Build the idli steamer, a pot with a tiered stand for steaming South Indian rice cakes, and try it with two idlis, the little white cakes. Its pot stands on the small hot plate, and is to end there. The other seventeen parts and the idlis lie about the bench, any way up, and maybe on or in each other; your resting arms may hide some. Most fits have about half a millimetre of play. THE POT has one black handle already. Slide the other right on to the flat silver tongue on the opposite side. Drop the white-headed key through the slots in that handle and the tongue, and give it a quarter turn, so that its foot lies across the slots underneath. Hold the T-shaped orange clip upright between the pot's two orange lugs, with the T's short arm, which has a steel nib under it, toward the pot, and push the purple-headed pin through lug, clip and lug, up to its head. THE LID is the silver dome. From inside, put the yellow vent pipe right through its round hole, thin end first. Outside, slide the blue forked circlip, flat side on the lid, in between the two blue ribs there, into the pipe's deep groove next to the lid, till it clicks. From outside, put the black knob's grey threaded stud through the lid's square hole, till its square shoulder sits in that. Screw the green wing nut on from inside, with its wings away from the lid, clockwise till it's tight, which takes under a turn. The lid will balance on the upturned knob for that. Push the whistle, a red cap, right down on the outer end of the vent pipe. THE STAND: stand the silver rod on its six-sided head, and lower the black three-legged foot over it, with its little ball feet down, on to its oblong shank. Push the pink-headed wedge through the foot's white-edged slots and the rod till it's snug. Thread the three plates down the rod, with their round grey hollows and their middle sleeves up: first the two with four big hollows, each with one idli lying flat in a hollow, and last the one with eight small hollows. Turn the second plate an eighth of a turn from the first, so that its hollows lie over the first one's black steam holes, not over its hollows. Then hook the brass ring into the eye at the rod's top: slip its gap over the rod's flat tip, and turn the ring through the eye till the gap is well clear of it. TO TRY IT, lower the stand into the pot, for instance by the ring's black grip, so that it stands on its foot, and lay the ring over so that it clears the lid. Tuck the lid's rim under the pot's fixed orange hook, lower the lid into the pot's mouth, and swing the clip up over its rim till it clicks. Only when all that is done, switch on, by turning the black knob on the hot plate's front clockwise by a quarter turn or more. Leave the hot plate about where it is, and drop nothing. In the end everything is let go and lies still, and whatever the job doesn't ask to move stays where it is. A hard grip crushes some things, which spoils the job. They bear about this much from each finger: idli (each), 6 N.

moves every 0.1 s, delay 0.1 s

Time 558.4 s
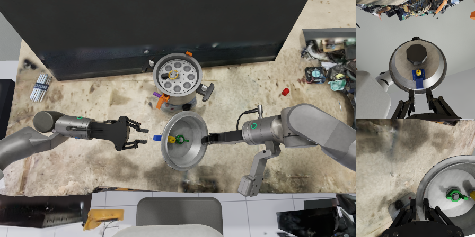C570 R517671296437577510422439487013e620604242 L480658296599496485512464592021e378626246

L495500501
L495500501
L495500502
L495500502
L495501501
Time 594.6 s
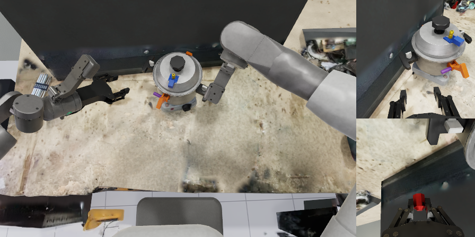C570 R536666358513588545408493539020e580589272 L458668340566550556565500424050e375616236

R377443455501471496490e439458491
R412461456501477495490e452468487
R450479470501486495490e470481490
R480492487500494497490e487492495
R496499497
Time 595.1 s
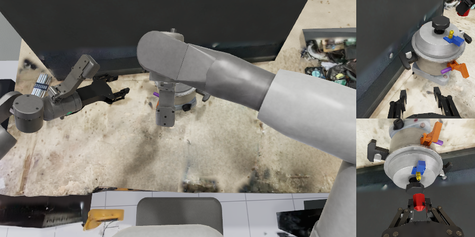C570 R496649341502588547400499506020e562577270 L458668340566550556565500424050e375616236

hold
hold
hold
R500504503
R500508504
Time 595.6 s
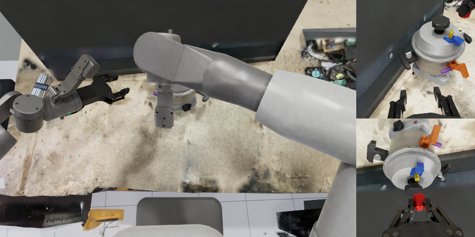C570 R496649341502588547400499506020e561577270 L458668340566550556565500424050e375616236

R500512505
R500513506e495499500
R500512505e494498499
R501508504
R501506503
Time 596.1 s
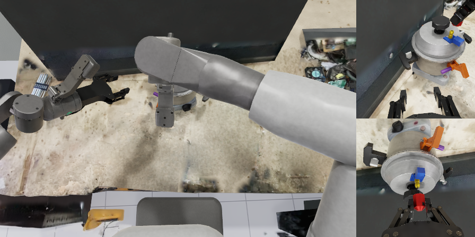C570 R496654343502588547400499506020e559577270 L458668340566550556565500424050e375616236

R500507502
R500508501
R500507500
R500506499
R499506498
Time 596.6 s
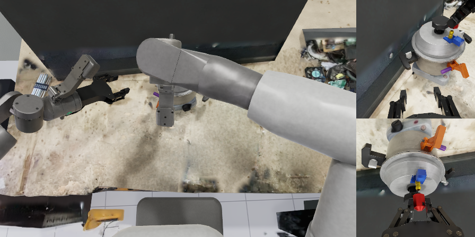C570 R496656344502588548400499507020e559578271 L458668340566550556565500424050e375616236

R499505498
R499504498
R499503498
R499503498
R499503498
R500502499
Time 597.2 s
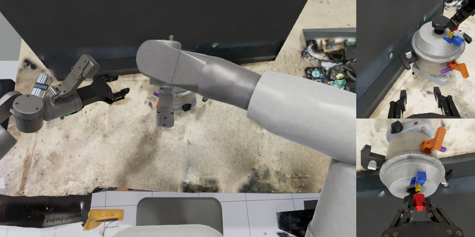C570 R496657344502588547400499506020e559578271 L458668340566550556565500424050e375616236

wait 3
R500501500
R500502500
R500503501
R500504501499500500490
R500504501
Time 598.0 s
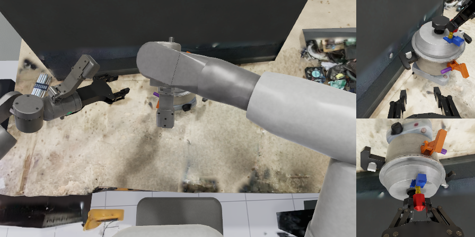C570 R496659344502588547400500505020e559579271 L458668340566550556565500424050e375616236

R500503502
R500502502
R500502502
R500502501
hold
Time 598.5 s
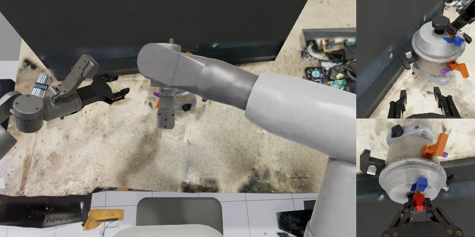C570 R496661344502589546400499506020e559580272 L458668340566550556565500424050e375616236

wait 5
R500501501
R500502501
R500502501501500500490
R500503500
R500504499
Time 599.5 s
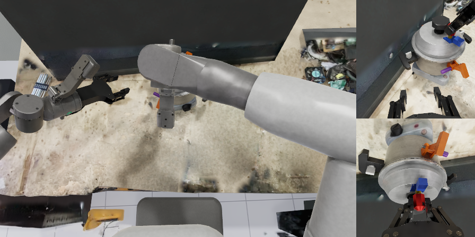C570 R496661345502588547400499506020e558580272 L458668340566550556565500424050e375616236

R500505499
R500505499
R500506499
R500506499
R500504499
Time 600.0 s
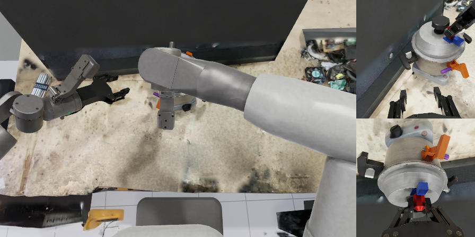C570 R496663345502588547400499506020e558580273 L458668340566550556565500424050e375616236

R500503499
R500503499
R500503499
R500503499
R500503499
R500503499
R500503499
R500503499
R500503499
R500503499
R500503499
R500503499
R500503499
R500503499
R500503499500500500514
R500503499500500500508
R500503499500500499505
hold
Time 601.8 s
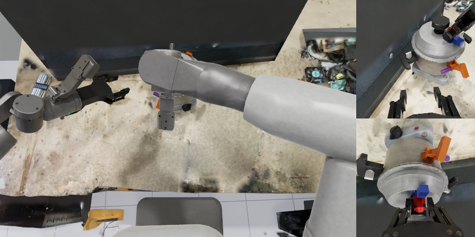C570 R496664344502588548400499506028e558581273 L458668340566550556565500424050e375616236

hold
hold
R501495498
R501491496
R499481491
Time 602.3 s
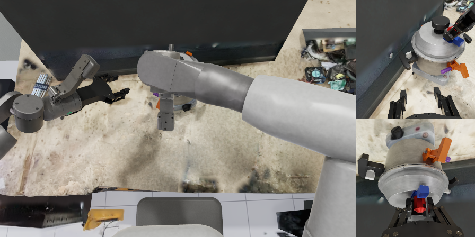C570 R496663344503588548400500506028e558580272 L458668340566550556565500424050e375616236

R498474488
R498477490
R498484493
R499492496
R499496498
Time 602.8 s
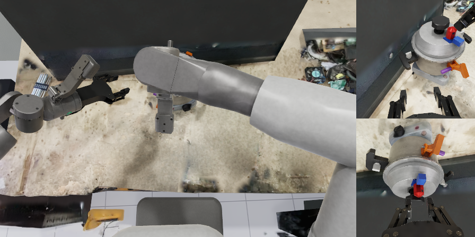C570 R496655340503588548400500506028e560576269 L458668340566550556565500424050e375616236

hold
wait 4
R499502494501500501500
R498505488502500502500
R495509478504501504500
R494512471505501505500
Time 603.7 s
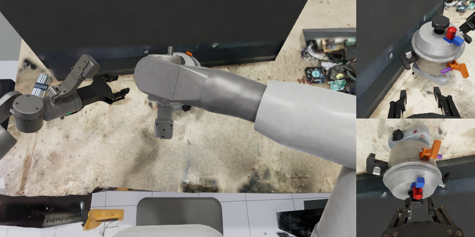C570 R495656335501586550400496508028e562575268 L458668340566550556565500424050e375616236

R494512472504500504500
R494514474505500505472
R492517473507501506472
R492518472507501506484
R490522477508501507500
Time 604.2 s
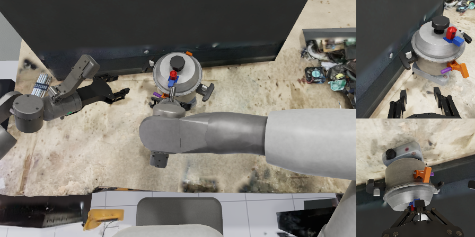C570 R491664321493580560402484510000e564574266 L458668340566550556565500424050e375616236

R488525483509501508500
R491524486507501506500
R493522494505501505500
R493518501505501504500
R495517503504501504500
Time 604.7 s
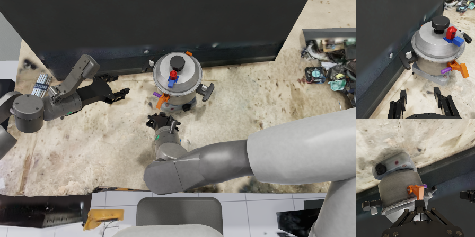C570 R487673318486570570405471511000e559577270 L458668340566550556565500424050e375616236

R495514502503500503500e496516512
R497512502503500502500e498515511
R498509500
R498507501501500501500
R497505503502500502500
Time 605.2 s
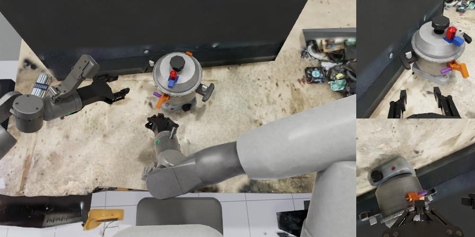C570 R485677319484566574406466510000e557583274 L458668340566550556565500424050e375616236

R497506504
R497506505501500501500
R497504505502501502500e502512508
R499502504e503510506
R500502502
